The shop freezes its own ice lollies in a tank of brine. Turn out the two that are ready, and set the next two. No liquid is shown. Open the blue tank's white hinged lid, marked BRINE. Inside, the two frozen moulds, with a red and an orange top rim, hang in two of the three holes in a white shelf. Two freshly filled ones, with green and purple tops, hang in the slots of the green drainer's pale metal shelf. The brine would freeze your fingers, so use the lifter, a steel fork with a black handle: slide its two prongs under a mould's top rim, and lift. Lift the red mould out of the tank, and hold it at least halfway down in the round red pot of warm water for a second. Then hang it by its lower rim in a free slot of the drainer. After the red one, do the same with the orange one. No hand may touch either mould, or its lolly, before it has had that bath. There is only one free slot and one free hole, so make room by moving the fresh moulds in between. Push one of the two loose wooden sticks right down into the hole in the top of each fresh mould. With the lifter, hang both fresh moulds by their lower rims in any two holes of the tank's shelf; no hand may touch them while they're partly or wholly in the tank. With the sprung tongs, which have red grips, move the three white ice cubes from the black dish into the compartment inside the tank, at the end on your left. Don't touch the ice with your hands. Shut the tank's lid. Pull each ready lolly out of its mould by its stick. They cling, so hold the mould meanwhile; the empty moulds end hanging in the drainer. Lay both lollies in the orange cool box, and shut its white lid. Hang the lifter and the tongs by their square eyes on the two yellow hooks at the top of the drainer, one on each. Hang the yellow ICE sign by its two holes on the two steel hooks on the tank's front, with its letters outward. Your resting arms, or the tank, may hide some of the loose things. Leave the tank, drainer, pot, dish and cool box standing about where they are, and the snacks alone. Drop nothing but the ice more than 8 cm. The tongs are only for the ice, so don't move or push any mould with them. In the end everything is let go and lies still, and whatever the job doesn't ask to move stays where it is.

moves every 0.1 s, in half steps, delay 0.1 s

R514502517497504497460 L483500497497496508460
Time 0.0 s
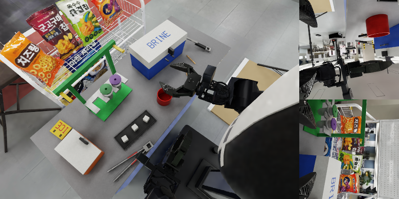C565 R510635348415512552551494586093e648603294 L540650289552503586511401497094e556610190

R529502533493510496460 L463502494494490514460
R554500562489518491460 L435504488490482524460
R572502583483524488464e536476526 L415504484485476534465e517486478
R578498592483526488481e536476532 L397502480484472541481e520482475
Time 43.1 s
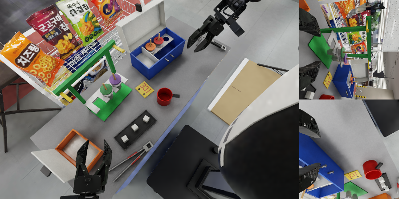C565 R556649391445579471426439472060e642558369 L451640277494517598600500506061e491575164

R578502555540466492500
R580504545538464491500
R583508542538462488500
R586512540537462486500
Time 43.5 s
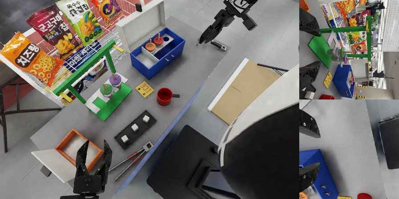C565 R572650404456589485435457438060e644544369 L451640277494517598600500506061e491575164

R587516535536462488500
R590518535536464488500
R591518534534464486500
R577514525528470489500
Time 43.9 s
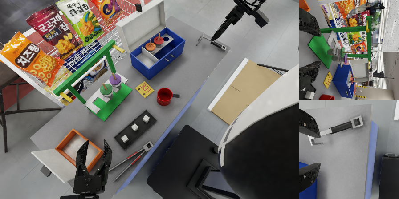C565 R590653415467594501453484413060e644528368 L451640277494517598600500506061e491575164

R563510522523476492500
R544514516517484495500
R524518513513490496500
R506530506506494497500
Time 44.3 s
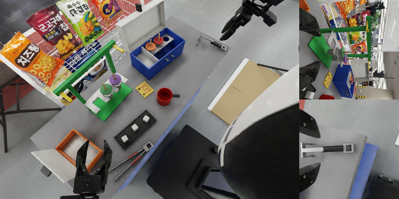C565 R599655419470595511465499406060e644525367 L451640277494517598600500506061e491575164

R494538503
R494522503
R499504504
hold
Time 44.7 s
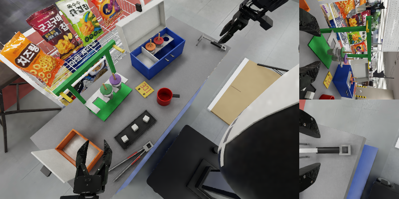C565 R598660419470595510465499406060e645529368 L451640277494517598600500506061e491575164

hold
hold
hold
R494520500500500500476
R489534503500500500476
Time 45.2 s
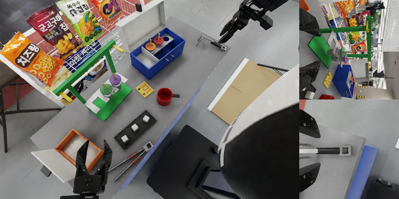C565 R598661420471595511466500406055e645531368 L451640277494517598600500506061e491575164

R489536500500500500481
R493518504501500501493
R494516503
R494518503
